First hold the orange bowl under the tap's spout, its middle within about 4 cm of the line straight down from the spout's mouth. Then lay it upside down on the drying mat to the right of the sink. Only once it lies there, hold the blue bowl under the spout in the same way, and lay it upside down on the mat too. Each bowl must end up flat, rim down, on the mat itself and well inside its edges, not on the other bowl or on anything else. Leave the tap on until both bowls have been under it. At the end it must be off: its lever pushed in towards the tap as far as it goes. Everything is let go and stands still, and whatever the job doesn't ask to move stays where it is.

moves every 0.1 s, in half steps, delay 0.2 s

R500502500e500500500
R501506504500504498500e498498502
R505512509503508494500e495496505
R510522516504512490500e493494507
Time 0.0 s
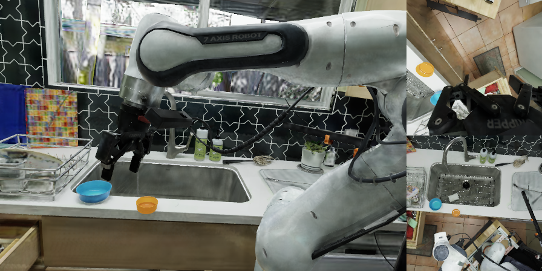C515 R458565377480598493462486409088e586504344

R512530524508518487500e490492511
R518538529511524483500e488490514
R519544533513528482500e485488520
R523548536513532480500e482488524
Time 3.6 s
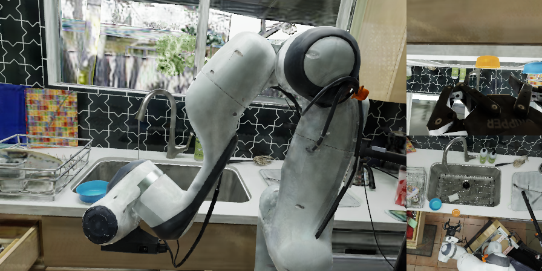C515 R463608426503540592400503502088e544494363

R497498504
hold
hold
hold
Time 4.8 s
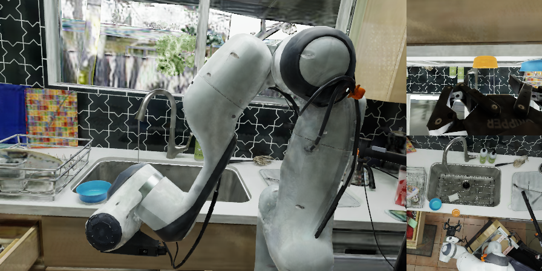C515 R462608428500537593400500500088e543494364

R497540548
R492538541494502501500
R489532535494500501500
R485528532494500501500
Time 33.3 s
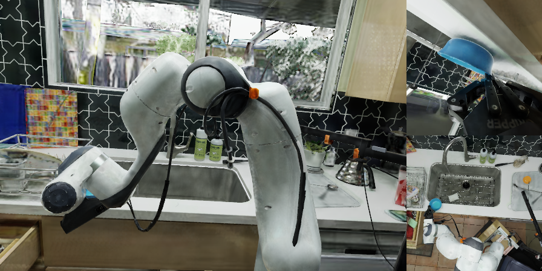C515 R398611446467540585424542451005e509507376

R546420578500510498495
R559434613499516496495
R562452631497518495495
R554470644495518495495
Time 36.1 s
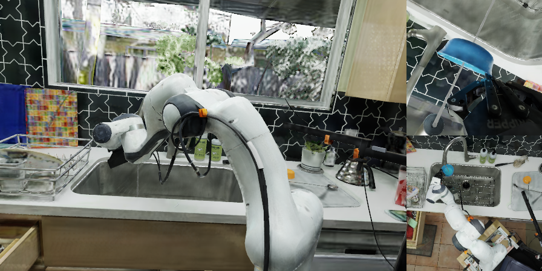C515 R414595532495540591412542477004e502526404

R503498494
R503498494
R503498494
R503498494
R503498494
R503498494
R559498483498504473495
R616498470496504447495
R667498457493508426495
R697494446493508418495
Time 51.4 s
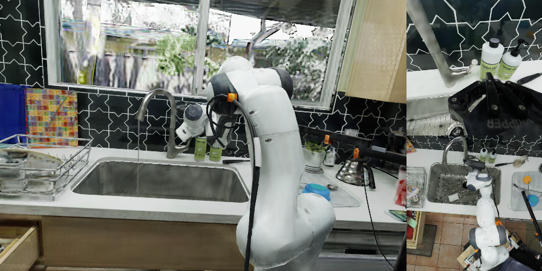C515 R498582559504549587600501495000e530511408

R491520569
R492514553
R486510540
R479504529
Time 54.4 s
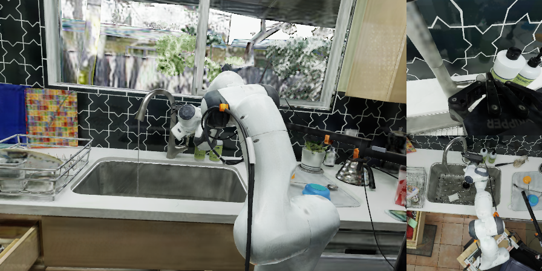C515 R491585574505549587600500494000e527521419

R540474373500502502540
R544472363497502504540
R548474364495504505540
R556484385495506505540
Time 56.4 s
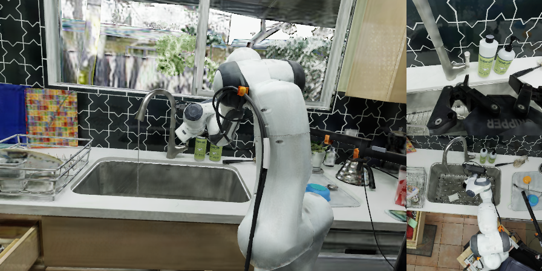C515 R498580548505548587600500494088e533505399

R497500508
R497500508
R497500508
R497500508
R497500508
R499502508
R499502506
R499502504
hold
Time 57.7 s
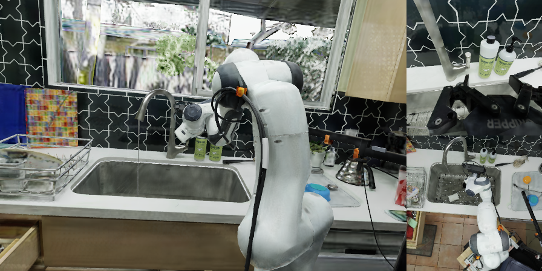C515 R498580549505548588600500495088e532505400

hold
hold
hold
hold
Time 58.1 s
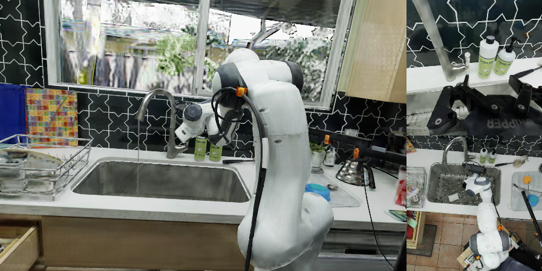C515 R498580550505548588600500494088e532505400

hold
hold
hold
hold
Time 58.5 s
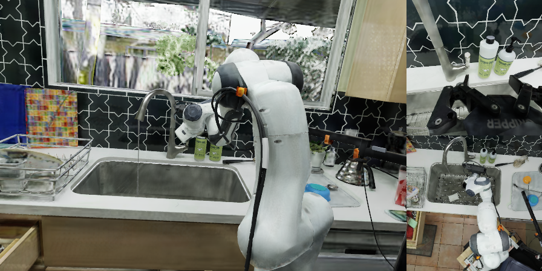C515 R498580550505548588600500494088e532505400

hold
hold
hold
hold
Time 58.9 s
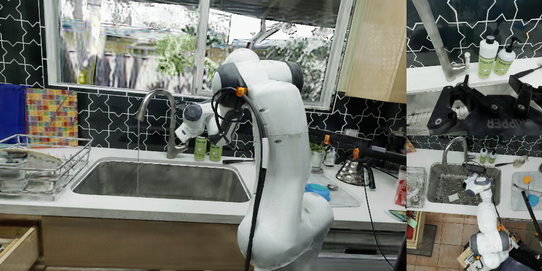C515 R498580550505548588600500494088e532505400

done
